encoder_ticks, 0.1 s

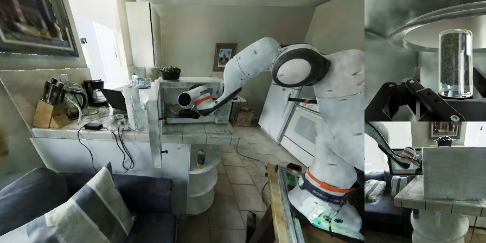R joints 14 31 -25 -98 -77 131 119, 730 -262 444, 31 -88 -36, 94 33 1, 70. Camera 323 584 727, 45 -79 -42, -87 -50 1
2204,2398,1765,936,1172,3537,3397,70

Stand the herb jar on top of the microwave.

2199,2419,1762,964,1173,3545,3380,66
